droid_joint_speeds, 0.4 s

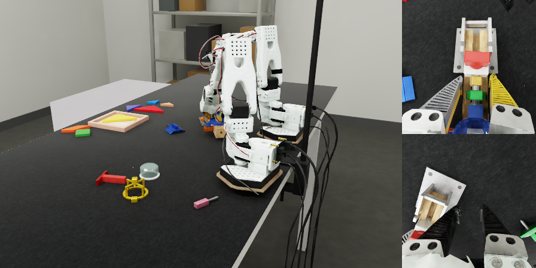R joints 30 13 2 74 -85, 183 -237 65, 3 0 -100, -48 -88 -1, 17. L joints 48 18 27 1 -89, 166 -132 36, 42 -56 -71, -82 -57 -3, 25. Camera -224 738 340, 42 -84 -35, -89 -45 0

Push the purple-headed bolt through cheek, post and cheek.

[0.60, 0.41, -0.50, 0.04, 2.04, 0.76, 0.00, 0.00, 0.00, 0.00, 0.00, 1.00]
